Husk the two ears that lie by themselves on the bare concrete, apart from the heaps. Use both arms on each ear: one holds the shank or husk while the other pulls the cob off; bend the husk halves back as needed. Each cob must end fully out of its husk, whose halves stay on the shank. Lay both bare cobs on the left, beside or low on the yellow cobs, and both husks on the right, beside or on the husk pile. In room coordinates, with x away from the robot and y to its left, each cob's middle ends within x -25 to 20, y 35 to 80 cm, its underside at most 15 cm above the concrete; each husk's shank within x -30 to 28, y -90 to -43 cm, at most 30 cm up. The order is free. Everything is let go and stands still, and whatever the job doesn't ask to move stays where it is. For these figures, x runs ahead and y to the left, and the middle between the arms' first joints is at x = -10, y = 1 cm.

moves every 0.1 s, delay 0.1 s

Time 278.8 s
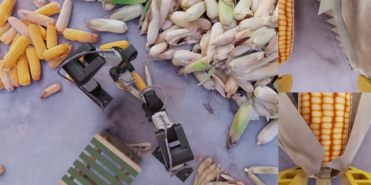C584 R513788271493594532583488554035 L475785305506598481416495446072

R497499503504501498490 L499502505500500499500
R497503503507500494490 L499504511501500498500
R498505502507500491490 L505506516
R503506502506500489490 L510507516500501498500
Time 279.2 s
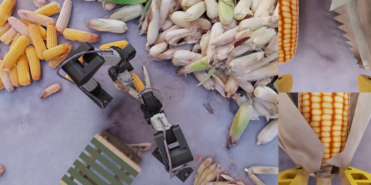C584 R510788271492593537583485554034 L473785307506598482416495445072

R507508502505502489490 L515506517
R509510502504502489490 L519503520502501496500
R510510501502502490490 L516501515502500496500
R512510499500502492540 L515501512502500497500
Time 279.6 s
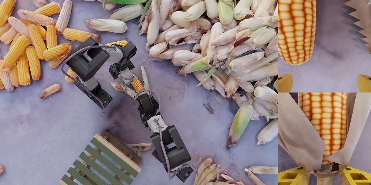C584 R509788271497591542582478553033 L475787310506598481416495447072

R513509497500502493540 L515501512501500497500
R514510495499502493540 L517502513501499497500
R515510492498501493518 L517502513502500496500
R514510491498501494512 L517502512501499496500
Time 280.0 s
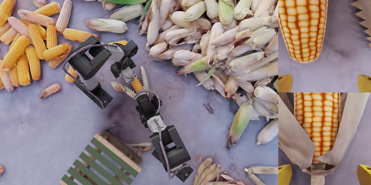C584 R510788271498590543582477552083 L477788312507598482416496447072

R514509492498501494500 L516501510501499497500
R512507495499501494500 L514500509501499497500
R511505498499501494500 L512500507501500497500
R511505499500501494500 L511500506
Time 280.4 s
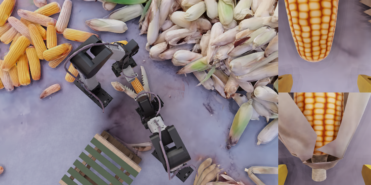C584 R511789269499591542582477552087 L478788313507598483416497447072

R510505499500501495500 L511500506
R510505499500501495500 L511500506
R509505498499500495500 L509500505
R508505498499500496500 L506500502
